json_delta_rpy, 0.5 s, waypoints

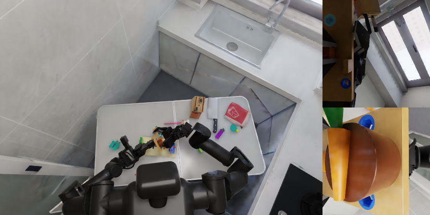R 307 -9 226, -3 76 -65, 78 43 46, 86. L 279 14 260, 37 -89 28, -53 5 84, 18. Camera 76 -20 1373, 35 -2 -93, -8 -100 0

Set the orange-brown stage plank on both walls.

{"right": {"position": {"x": 0.5, "y": 0.5, "z": 0.1}, "rotation": {"roll": 0.1, "pitch": -0.1, "yaw": -0.1}, "grip": 0.60}, "left": {"position": {"x": -0.5, "y": 0.3, "z": -0.3}, "grip": 0.29}}
